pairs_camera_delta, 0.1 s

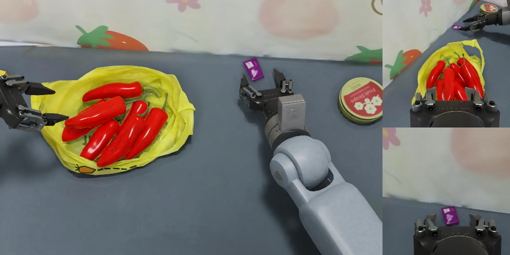R 151 -120 1048, -14 -62 77, 99 -14 6, 69. L -245 -41 858, 56 1 83, 51 79 -35, 59. Camera 934, 0 -40 -92

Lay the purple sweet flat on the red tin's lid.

R: position x=-6 y=-8 z=+16 rotation rx=+0.0 ry=+0.1 rz=-0.2 grip=-1 | L: position x=+0 y=+0 z=+0 grip=-1
